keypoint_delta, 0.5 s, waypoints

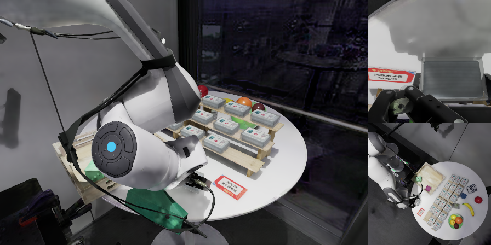R 8 414 424, 29 75 59, -87 -5 49, 76. Camera 453, -1 49 87, 100 1 0

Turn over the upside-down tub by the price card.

R479513486479485526548492488
